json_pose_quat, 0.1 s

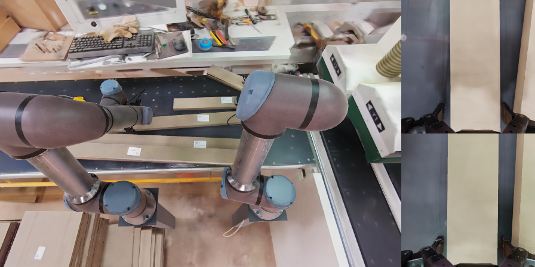R 447 -262 8, -1 -1 -100, 100 4 -1, 87. L 428 356 9, 1 0 -100, -100 -3 -1, 87. Camera -154 -8 975, 47 0 -88, -3 -100 -2
{"right": {"position": [0.447, -0.262, 0.008], "rotation": [0.000, -0.694, -0.720, 0.004], "gripper": 0.087}, "left": {"position": [0.428, 0.356, 0.009], "rotation": [0.002, -0.716, 0.698, -0.003], "gripper": 0.087}}

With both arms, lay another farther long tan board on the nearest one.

{"right": {"position": [0.447, -0.260, 0.010], "rotation": [-0.002, -0.695, -0.719, 0.002], "gripper": 0.055}, "left": {"position": [0.427, 0.356, 0.009], "rotation": [0.002, -0.716, 0.698, -0.002], "gripper": 0.055}}
